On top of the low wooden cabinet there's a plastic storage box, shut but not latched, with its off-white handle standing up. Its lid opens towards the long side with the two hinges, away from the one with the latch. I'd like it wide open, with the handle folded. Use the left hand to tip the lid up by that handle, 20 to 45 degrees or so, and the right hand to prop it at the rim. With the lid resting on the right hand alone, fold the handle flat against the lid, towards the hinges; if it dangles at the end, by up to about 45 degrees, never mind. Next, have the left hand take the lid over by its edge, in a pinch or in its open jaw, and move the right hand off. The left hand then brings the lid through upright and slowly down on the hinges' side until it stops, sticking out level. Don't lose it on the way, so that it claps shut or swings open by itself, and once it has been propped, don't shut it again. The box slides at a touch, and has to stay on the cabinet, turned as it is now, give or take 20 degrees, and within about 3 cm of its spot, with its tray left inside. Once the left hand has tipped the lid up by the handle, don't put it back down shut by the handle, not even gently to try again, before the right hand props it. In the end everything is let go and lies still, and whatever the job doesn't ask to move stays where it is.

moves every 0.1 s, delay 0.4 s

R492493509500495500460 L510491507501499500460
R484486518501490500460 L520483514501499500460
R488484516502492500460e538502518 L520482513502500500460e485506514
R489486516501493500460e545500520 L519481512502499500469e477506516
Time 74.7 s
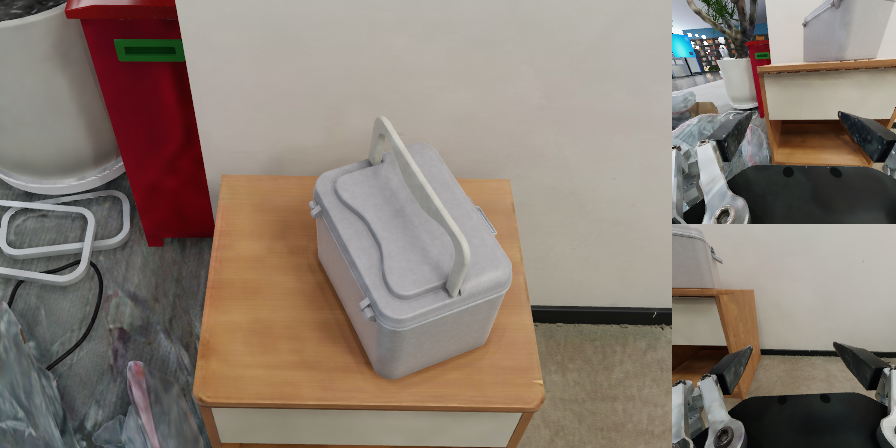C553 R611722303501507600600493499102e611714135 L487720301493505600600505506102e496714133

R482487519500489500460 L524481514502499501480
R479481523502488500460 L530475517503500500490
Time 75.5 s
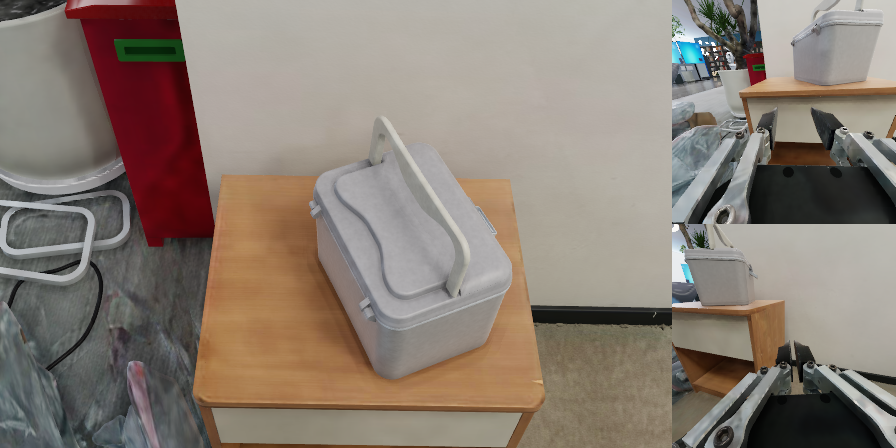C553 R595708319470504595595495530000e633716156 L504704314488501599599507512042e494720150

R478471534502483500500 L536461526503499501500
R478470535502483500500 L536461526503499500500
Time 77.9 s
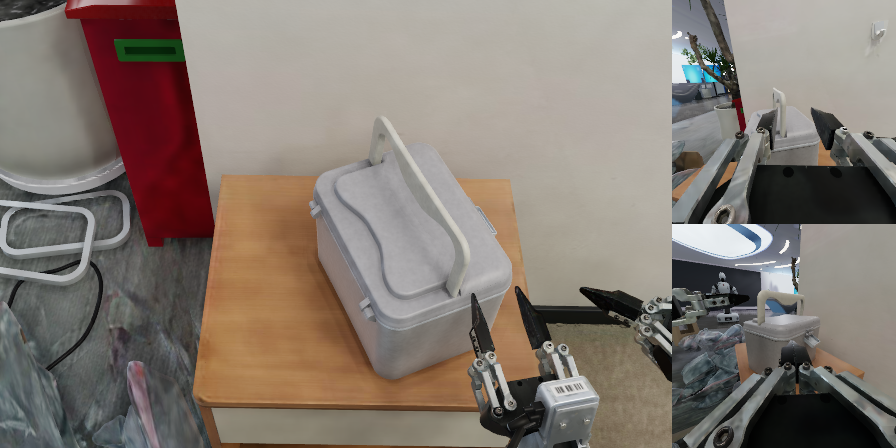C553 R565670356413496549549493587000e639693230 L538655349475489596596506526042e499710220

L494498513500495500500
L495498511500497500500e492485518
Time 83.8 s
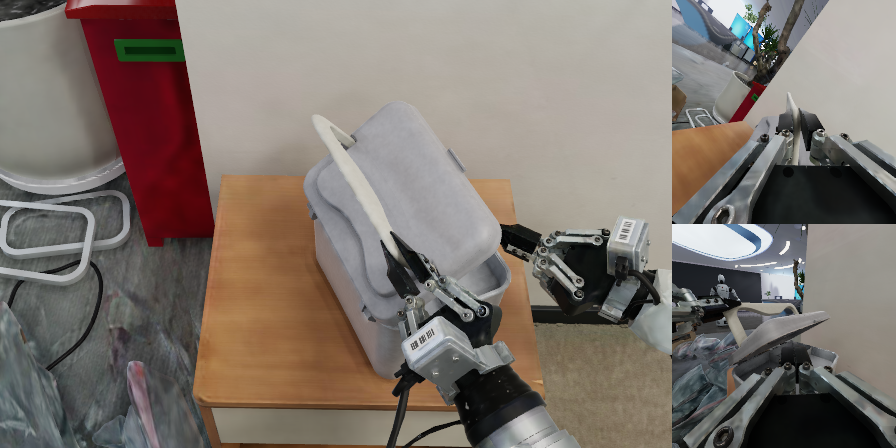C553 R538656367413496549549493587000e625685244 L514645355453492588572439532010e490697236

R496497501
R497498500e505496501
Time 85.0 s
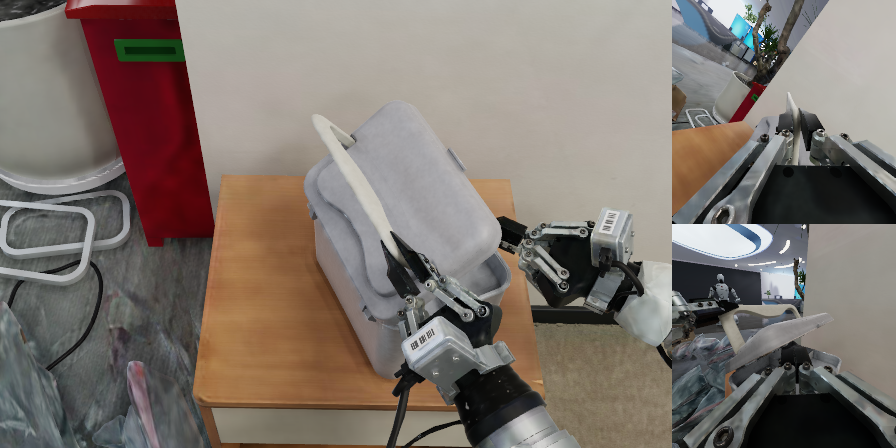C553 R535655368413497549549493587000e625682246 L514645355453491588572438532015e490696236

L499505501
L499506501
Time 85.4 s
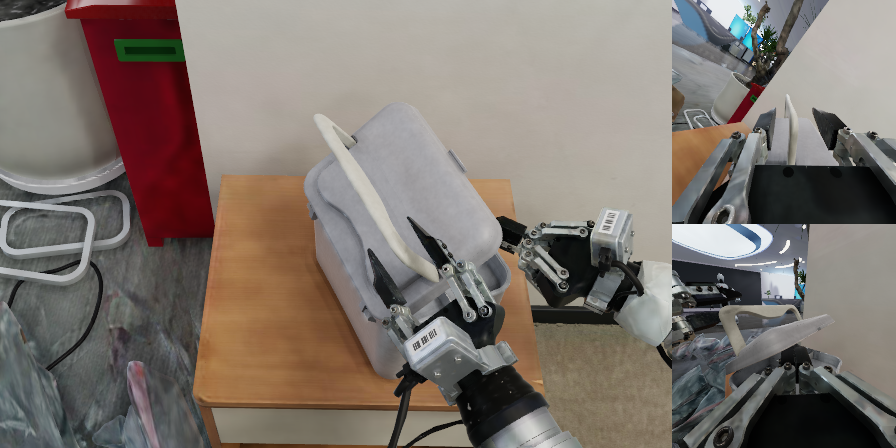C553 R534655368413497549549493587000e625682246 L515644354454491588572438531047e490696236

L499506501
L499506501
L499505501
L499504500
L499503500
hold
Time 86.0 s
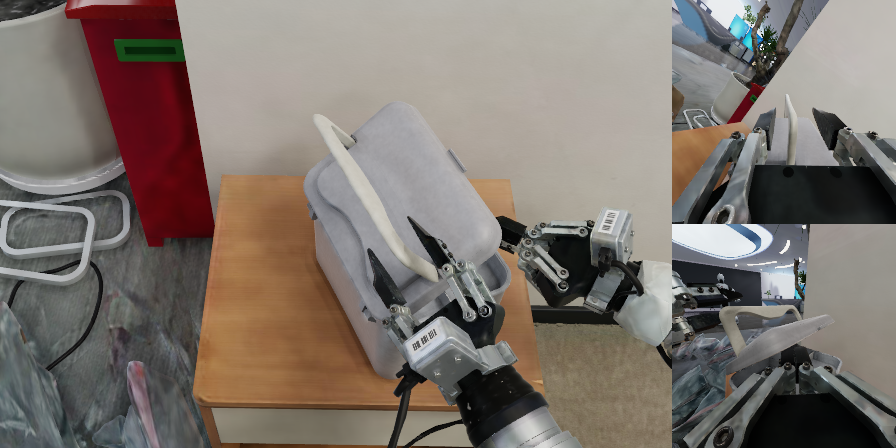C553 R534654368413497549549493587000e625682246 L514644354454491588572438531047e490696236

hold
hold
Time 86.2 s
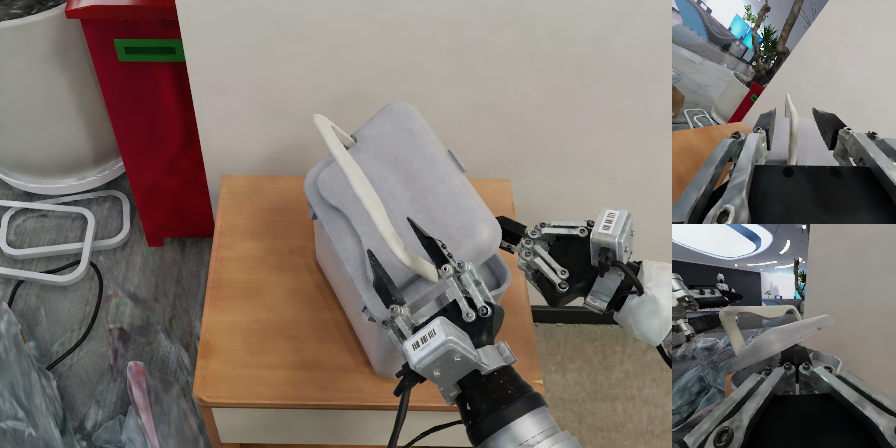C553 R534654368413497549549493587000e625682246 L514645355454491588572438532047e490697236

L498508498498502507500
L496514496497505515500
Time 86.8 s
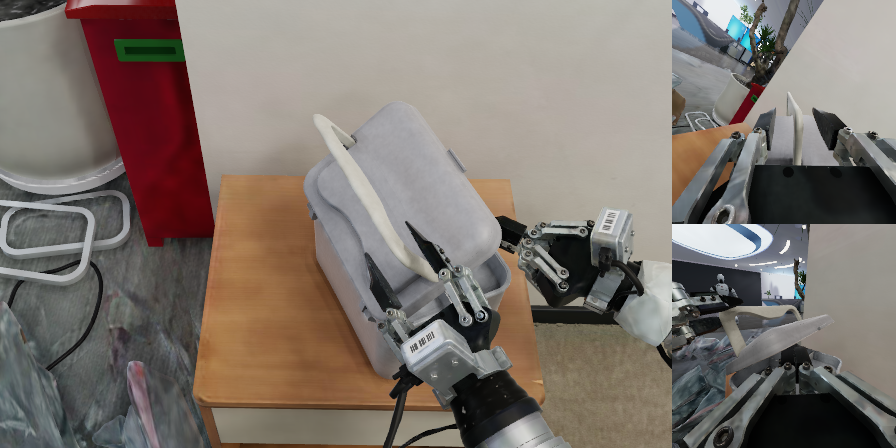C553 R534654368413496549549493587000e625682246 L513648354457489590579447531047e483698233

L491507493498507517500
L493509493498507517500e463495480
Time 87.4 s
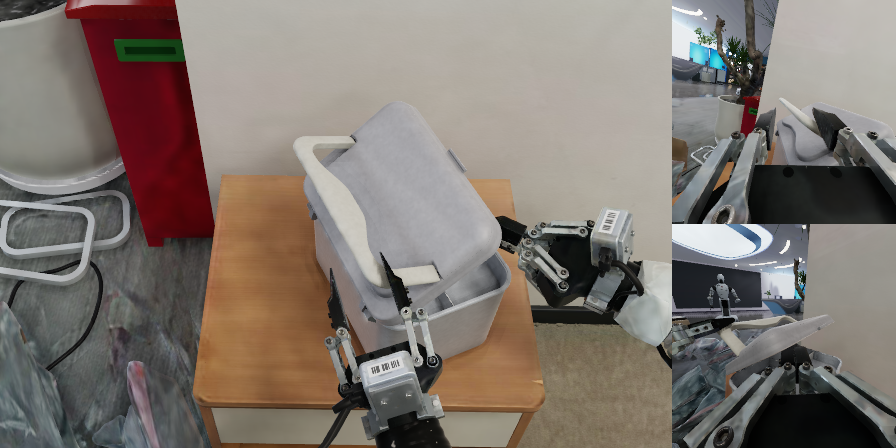C553 R534654368413496549549493587000e625682246 L507652351477482596597484520047e458696223

L502511498498506518500
L504509499498506518500
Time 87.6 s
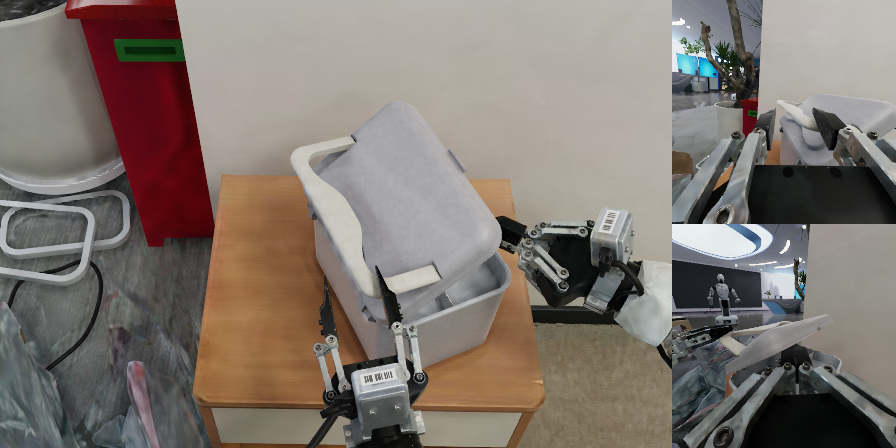C553 R534654368413496549549493587000e625682246 L506655350484482597599497516047e451694219

L506506500498507518500
L506504500498507518500
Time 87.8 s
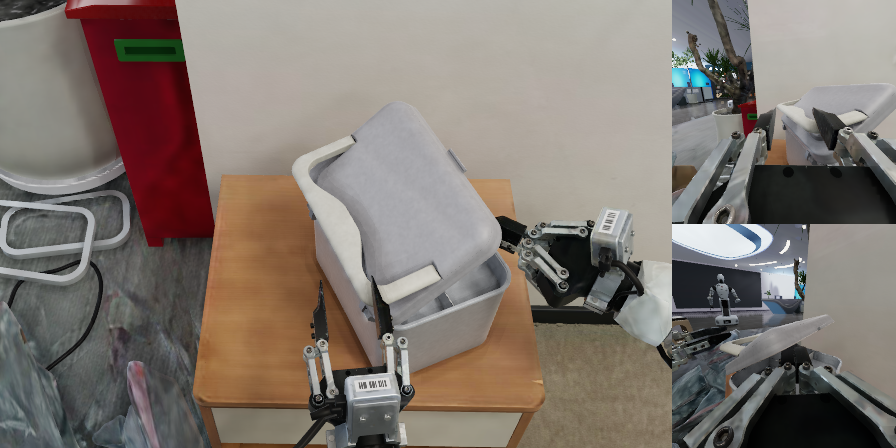C553 R534654368413496549549493587000e625682246 L505658350491482598599510511047e445690216

L506501500498507518500
L507500501499507518500e486483497
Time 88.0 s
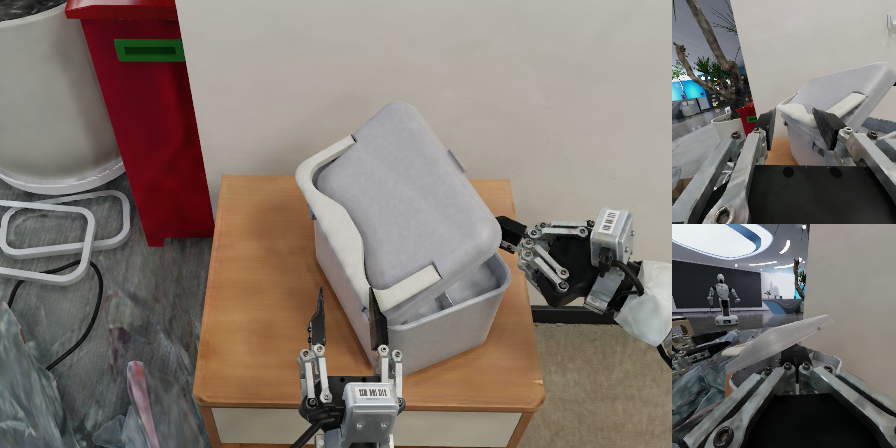C553 R534654368413496549549493587000e625682246 L506661350498484599597523506047e440687214

L506492498502503514500e494492500
L505489495503498509500
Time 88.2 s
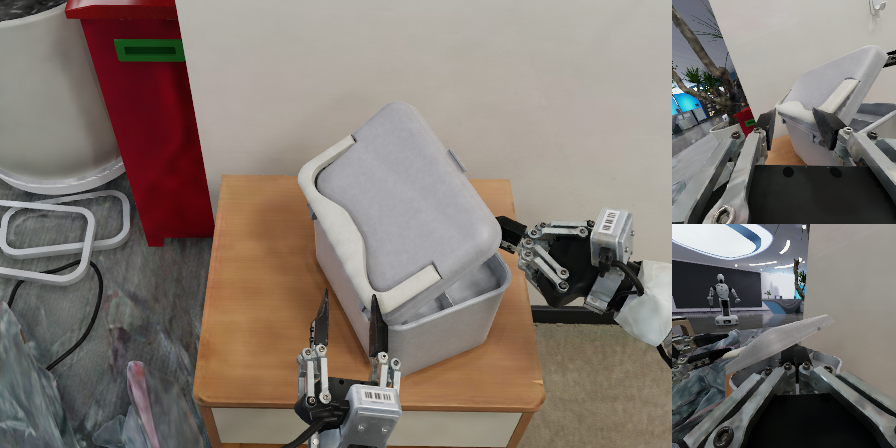C553 R534654368413496549549493587000e625682246 L507662350505486599594535501047e436683213

L515483491506496510500
L525479490509496513500
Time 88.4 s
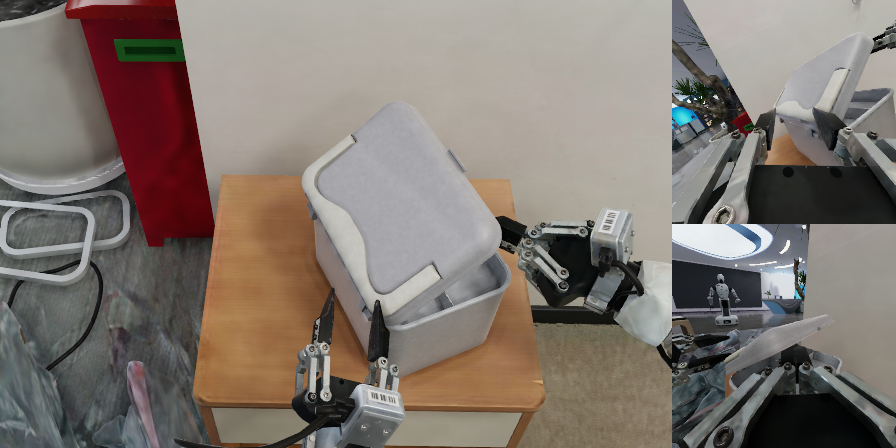C553 R534654368413496549549493587000e625682246 L509663350511489599588547495047e433679212

L533482492509496514500
L534486495509496514500
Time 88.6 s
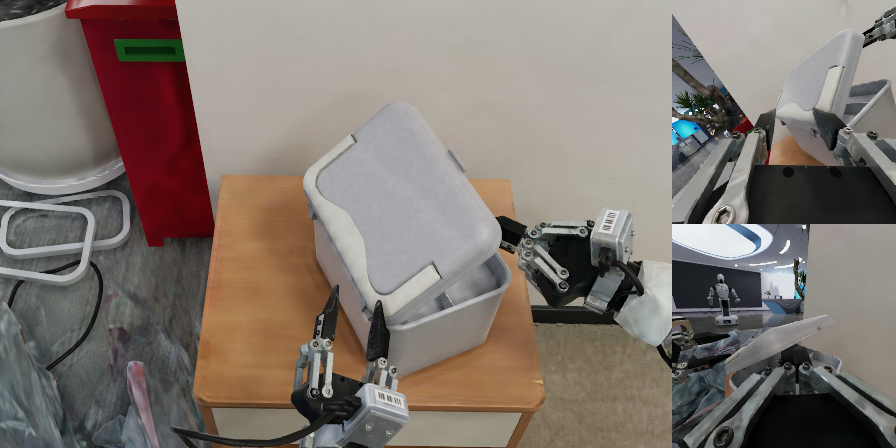C553 R534654368413496549549493587000e625682246 L509661349510488599584554497047e433679212

L534492499508496513500
L528498503507496511500
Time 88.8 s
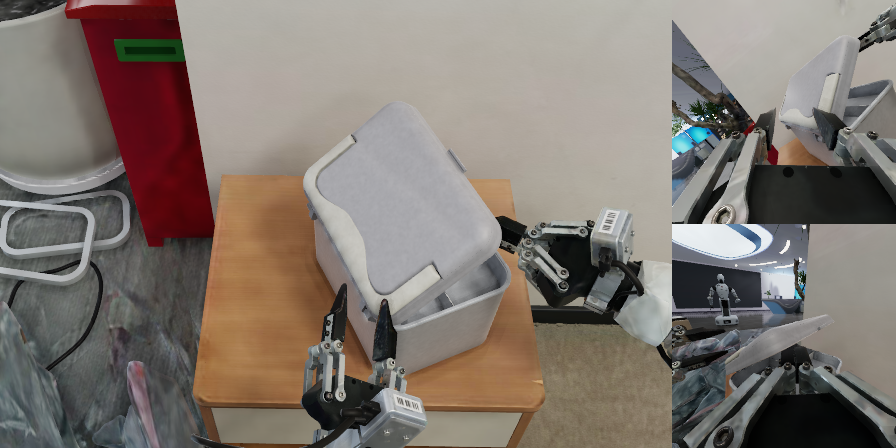C553 R534654368413496549549493587000e625682246 L513657347508484598579562504047e435679215

L523500504506497509500
L512501503503498505500
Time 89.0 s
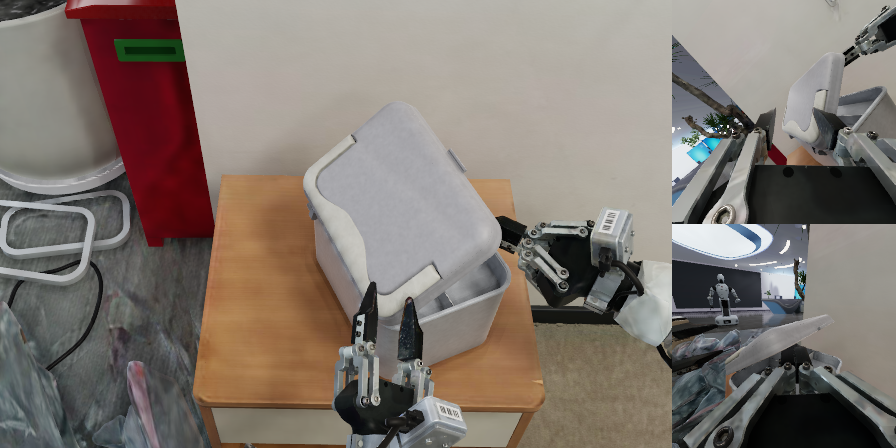C553 R534654368413496549549493587000e625682246 L520654346507478597572569510047e439680220

L509502504502498504500
L509502504503498505500
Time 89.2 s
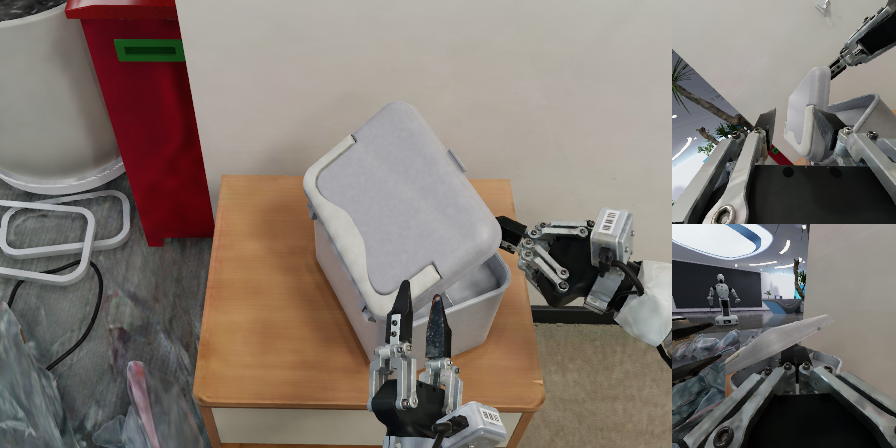C553 R534654368413496549549493587000e625682246 L526654347506474596565574516047e443681224

L510503504503498505500
L507502504503498504500
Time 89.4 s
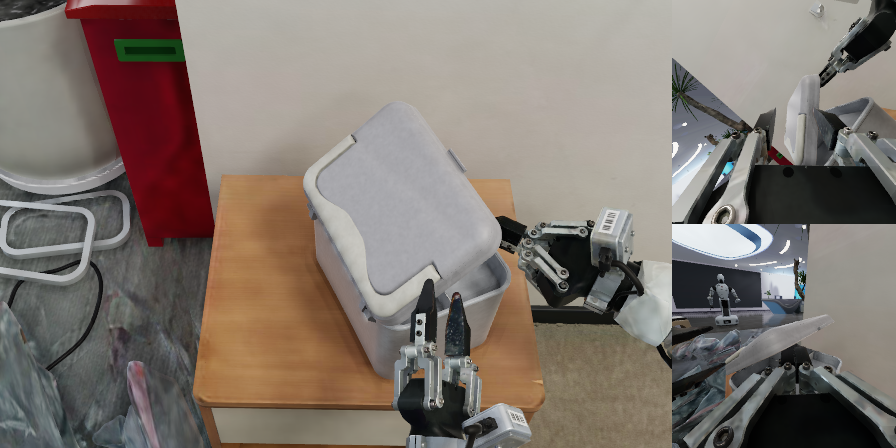C553 R534654368413496549549493587000e625682246 L529655347506472596562576518047e445681226

L507501503503499503500
L506502503502499503500
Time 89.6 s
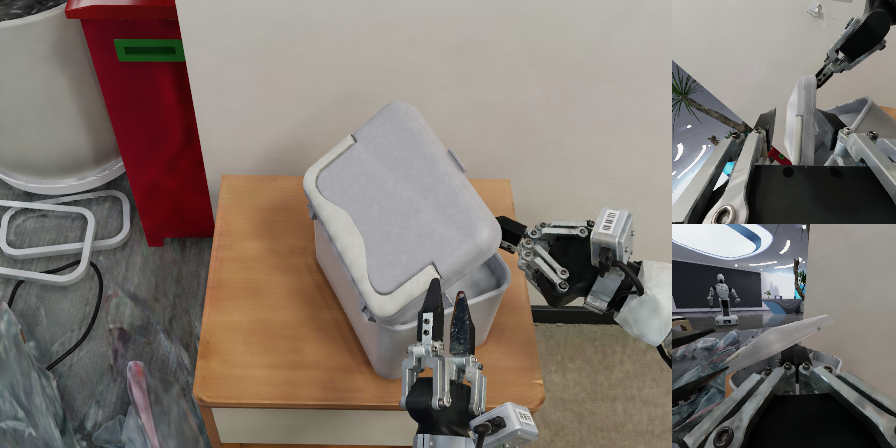C553 R534654368413496549549493587000e625682246 L530655348506471596559578520047e447682227

L506501503502499503500e504495508
L507500502503499503500e505494508
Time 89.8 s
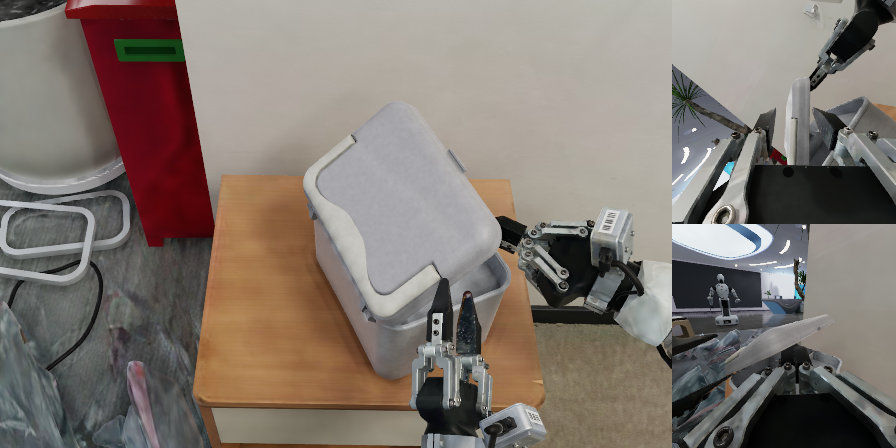C553 R534654368413496549549493587000e625682246 L532656349505469595556579522047e449682229

L505500502
L503500501
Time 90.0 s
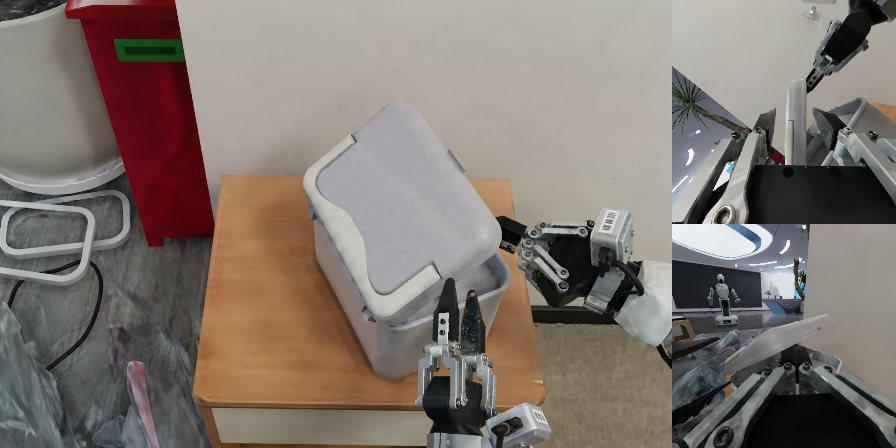C553 R534654368413496549549493587000e625682246 L533657349505469595555580524047e450682230

L500497500
L501496500
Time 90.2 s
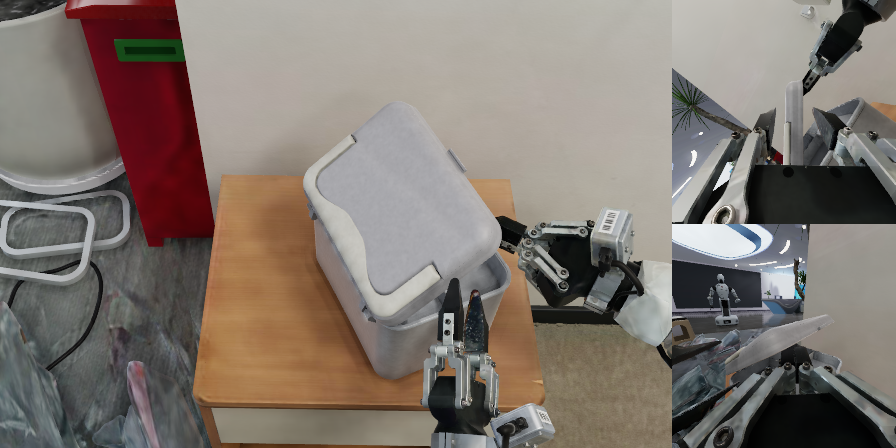C553 R534654368413496549549493587000e625682246 L534657350505467594553581525047e451681231

L501496500
L501496500
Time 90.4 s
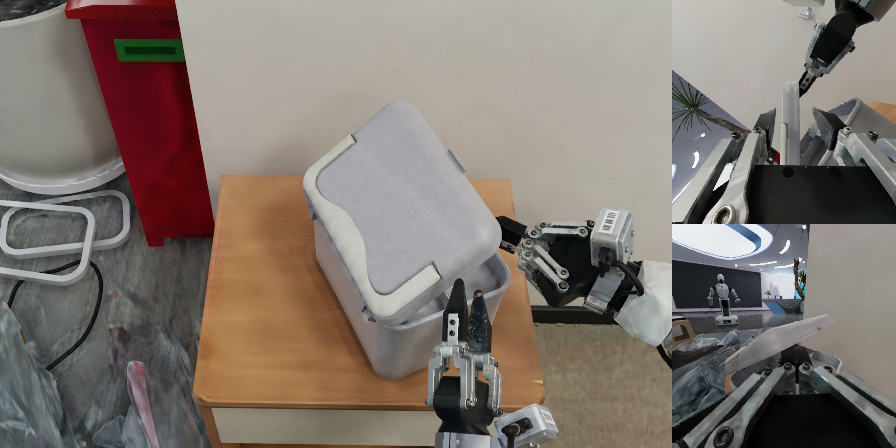C553 R534654368413496549549493587000e625682246 L534658350505467594552581526047e451681231

L501497500
L501497500
L501498500
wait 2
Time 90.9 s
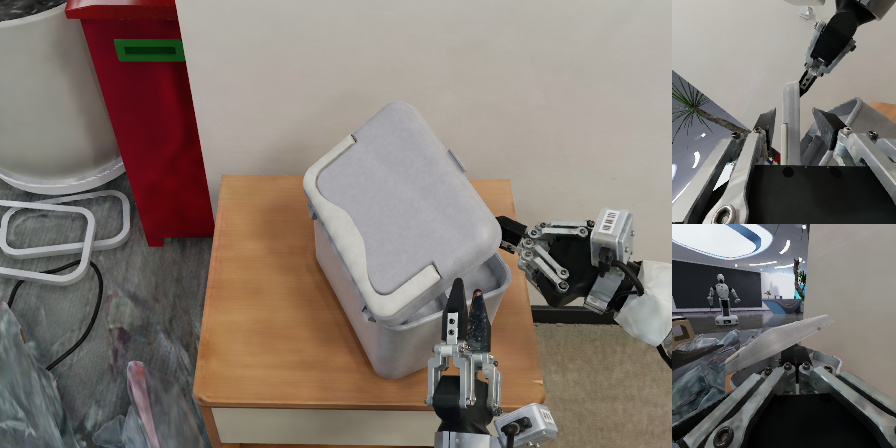C553 R534654368413496549549493587000e625682246 L534657350505467594552581526047e451681232

hold
hold
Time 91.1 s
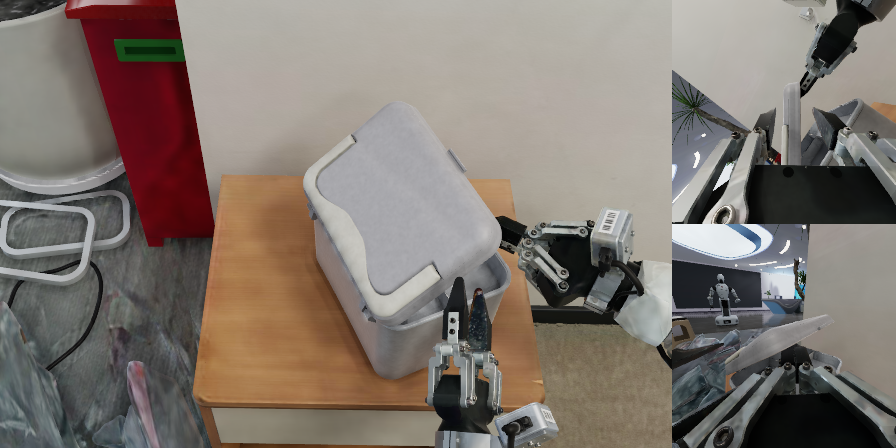C553 R534654368413496549549493587000e625682246 L535657350505466594552581526047e451681232

L498498509
L497497516500499500500
L496497519
L497498514
L496498512
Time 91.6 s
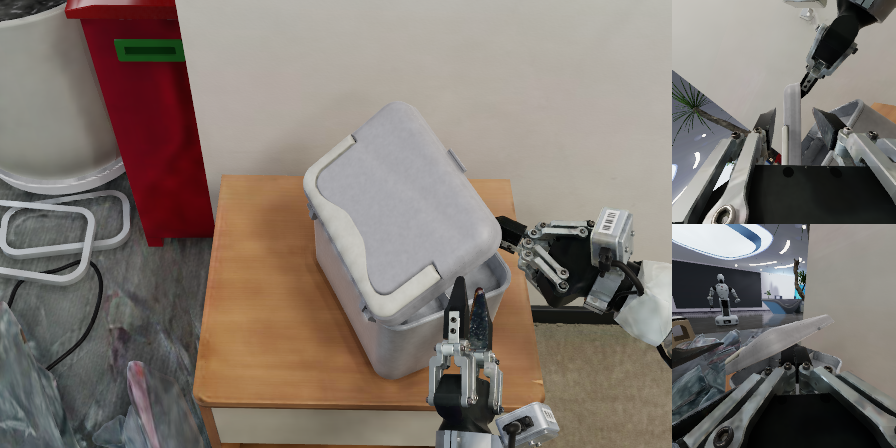C553 R534654368413496549549493587000e625682246 L535657351506466594552581526047e452680232

L497499510
L497498510
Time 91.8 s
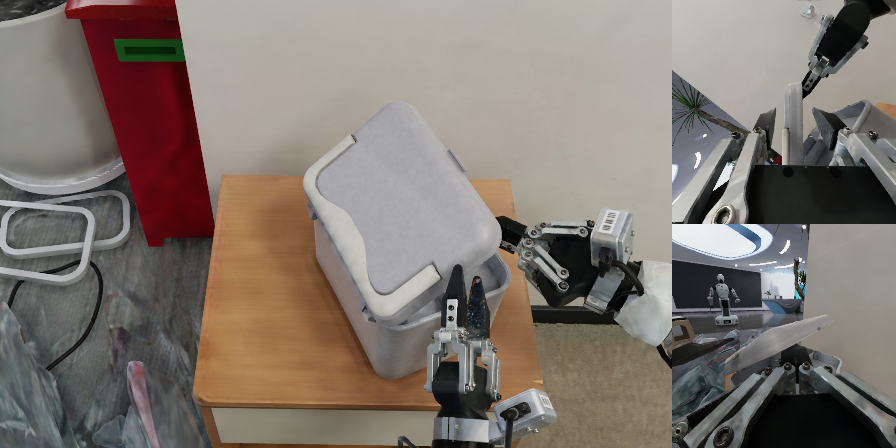C553 R534654368413496549549493587000e625682246 L534656354505466594552581527047e452680233

L497499509
L498499508
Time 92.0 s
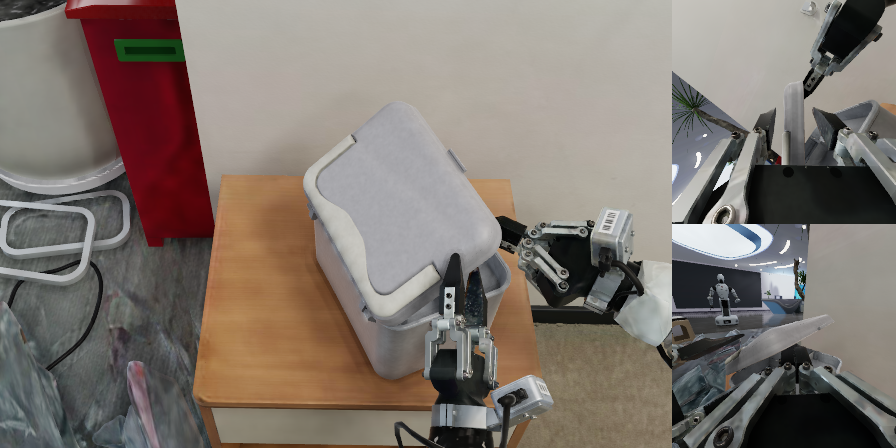C553 R534654368413496549549493587000e625682246 L534655357505466594552581527047e453679234

L498499508
L498499508
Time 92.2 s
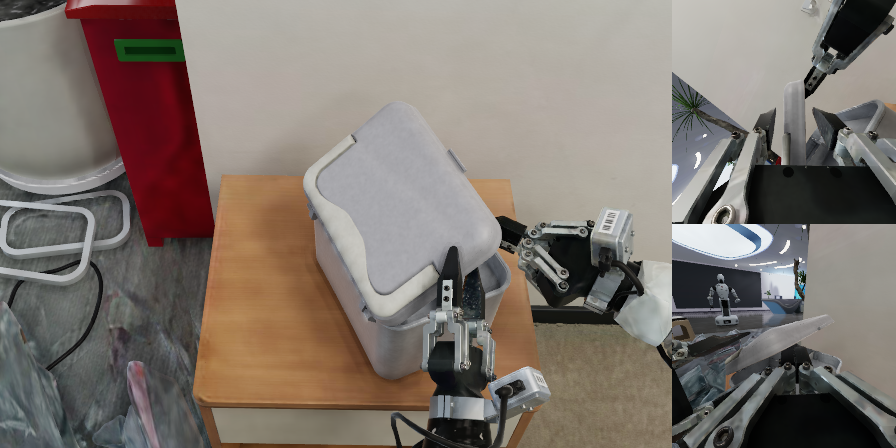C553 R534654368413496549549493587000e625682246 L533655358505466594552581527047e453679235

L498500505
L499501502
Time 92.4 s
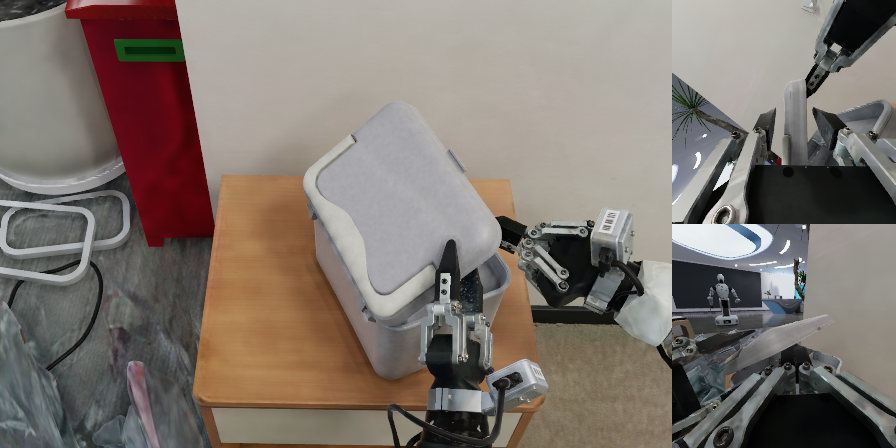C553 R534654368413496549549493587000e625682246 L533655360505466594552581527047e454678235

hold
hold
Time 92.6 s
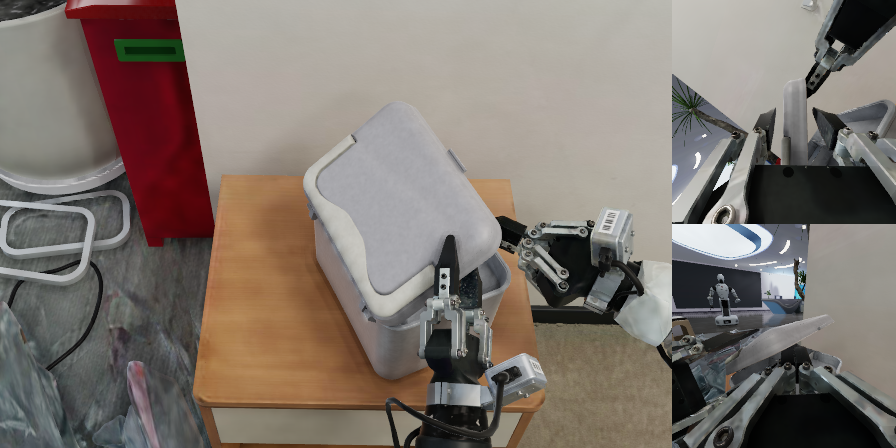C553 R534654368413496549549493587000e625682246 L533654361505466594552581527047e454678236

L499500500499500500485
L499500500499500500485
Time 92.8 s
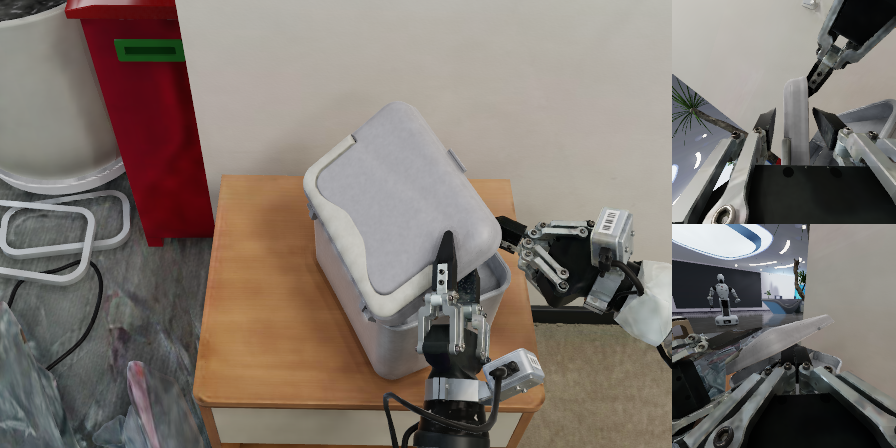C553 R534654368413496549549493587000e625682246 L533655361505466594552581527047e454678236

L498498499500499498488
L496497499500499496500
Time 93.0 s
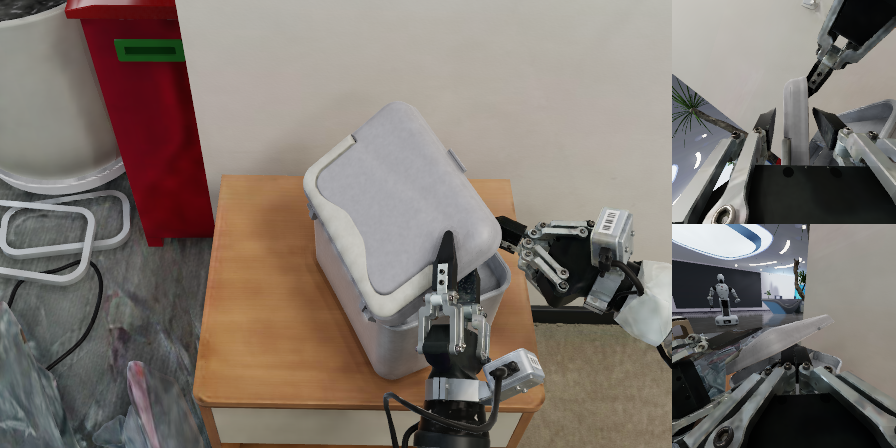C553 R534654368413496549549493587000e625682246 L533655362505466594552581527047e454678236

L496497498500499494500
Re507496500 L495497497500499493500
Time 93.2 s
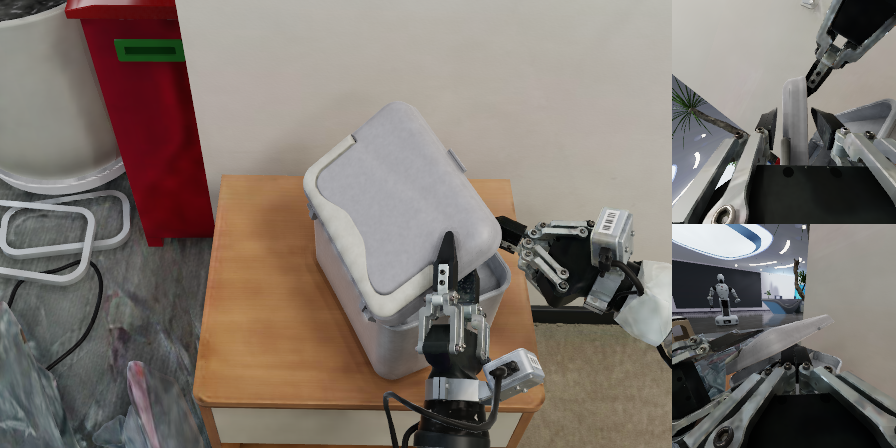C553 R534654368413496549549493587000e625682246 L533655362505467594552581526036e454678236

R511501494e516500495 L494495496501499492500
R522503489 L492493496501499490500
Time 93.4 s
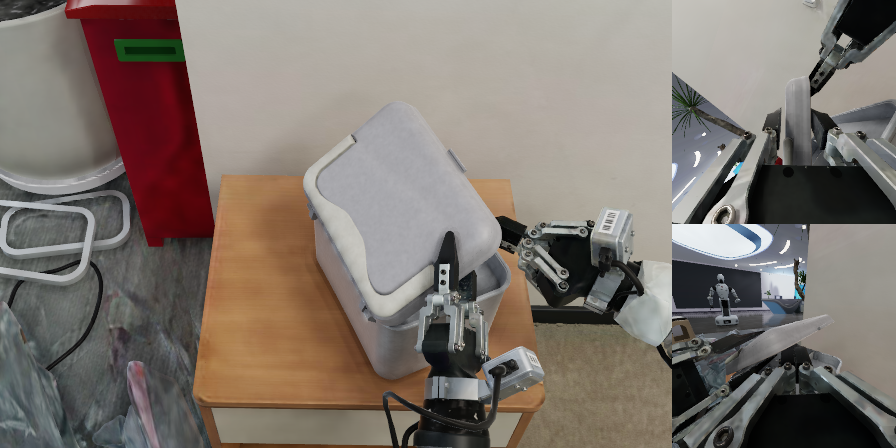C553 R534654368413496549549493587000e625682246 L532654361503466594554580527032e454678236

R529505484 L491493496501499489500
R530506482 L491493496501499489500
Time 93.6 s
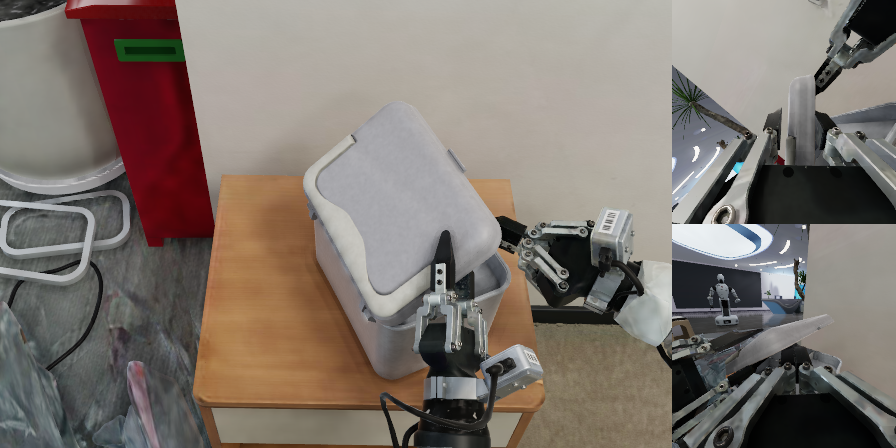C553 R534654368413496549549494587000e626682246 L531653361501466594557578527032e455680235

R527504483 L491494496501499490500
R526505483 L489494495500498488500
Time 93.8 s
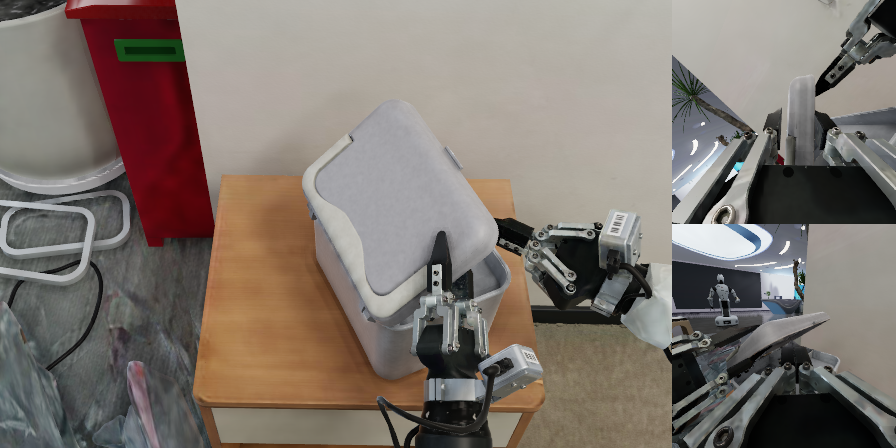C553 R539655366413496549549493587000e630683244 L529652360498465594562573528032e456681235

R527506481 L487493494500498486500e505508497
R524506485 L490494494501499488500e504505498
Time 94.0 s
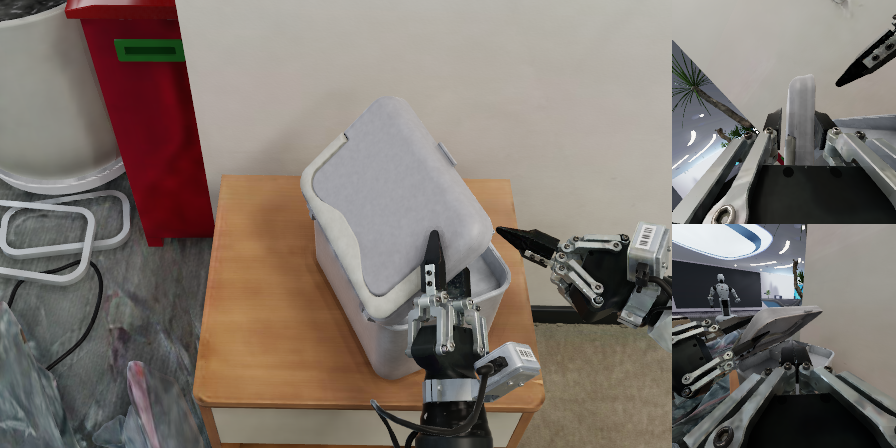C553 R545656363413497549549493587000e634684241 L527651360495465593567568530032e457683234

R519507486 L487494494501499486500
R516508485 L483495493501499481500
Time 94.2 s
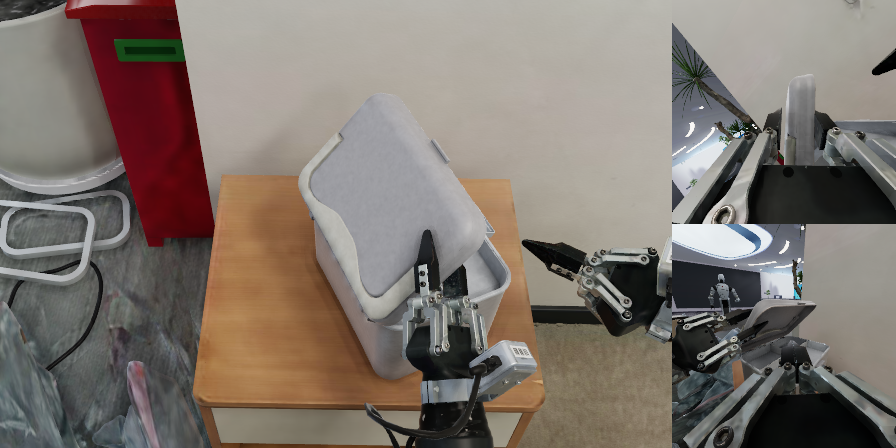C553 R551657360413496549549493587000e639686237 L525650359491465593572563531032e458685234

R511506490 L480494491501499479500
R503501496 L480496491501499480500
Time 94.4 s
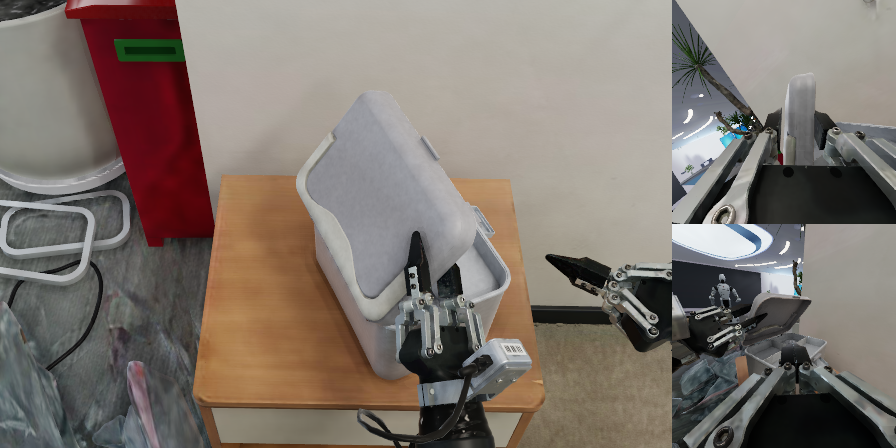C553 R557658357413497549549493587000e642687234 L523648358487465593577555532032e460686233

R498498499 L480498491501499480500
L481500492501500479500
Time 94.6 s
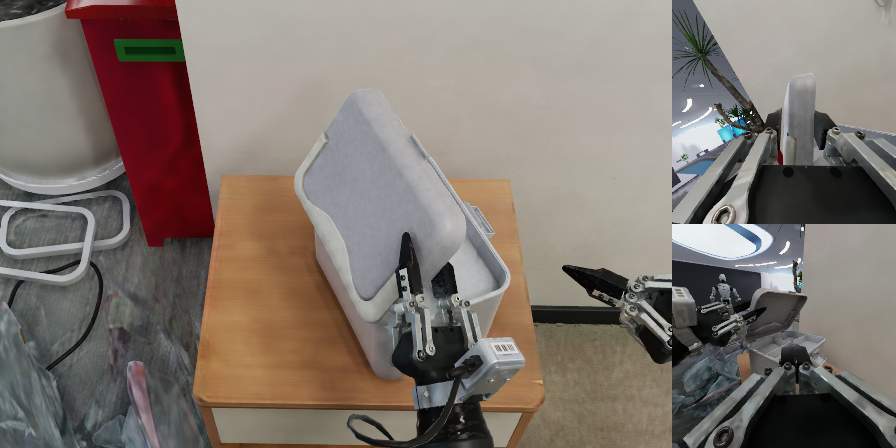C553 R560660354413497549549493587000e645688232 L520647357482467592583545533032e461689232

L481501492501500479500
L480502491501500480500
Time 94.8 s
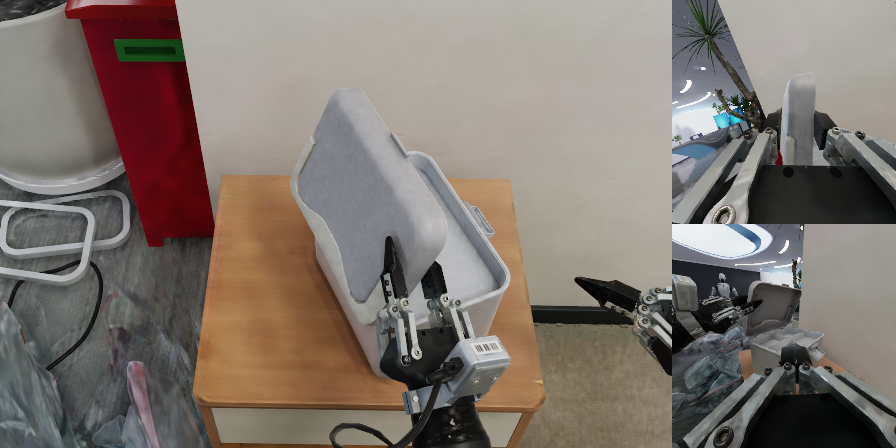C553 R561661353413497549549493587000e646689230 L516646355476469592589532534032e463691231

L481504491500501480500
L481506491500501480500e510517485
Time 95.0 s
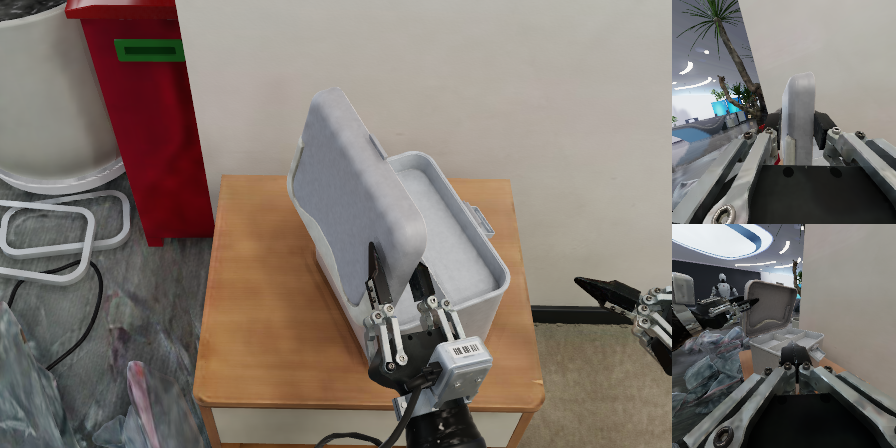C553 R561661353413497549549493587000e646689230 L512646353472472592592518534032e464694229

L482506491501501479500e511518485
L483509492501502479500
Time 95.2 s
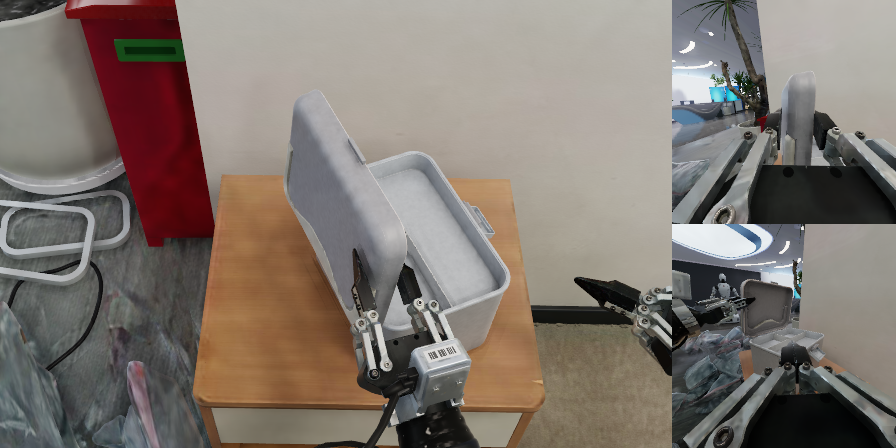C553 R561661353413497549549493587000e646689230 L509647352468475591594504534032e466697227

L483509492501502480500
L483510492501502480500
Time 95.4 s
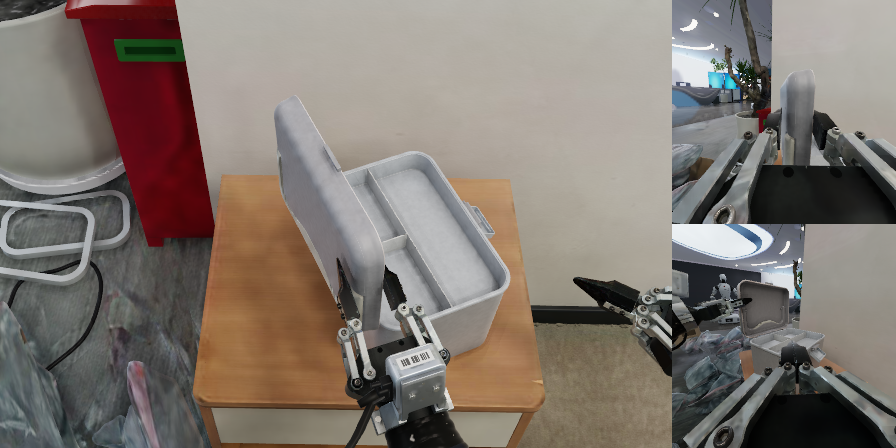C553 R561661353413497549549493587000e646689230 L505647350466479591594490533032e468700225

L485511493501503480500
L485511493501503480500
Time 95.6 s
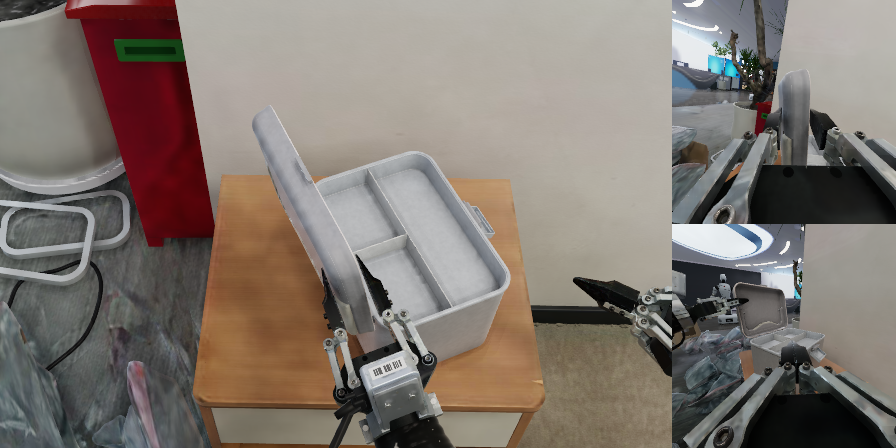C553 R561661353413497549549493587000e646689230 L502649349464483592592476531032e469703222

L486512493501503480500
L487513493501504480500
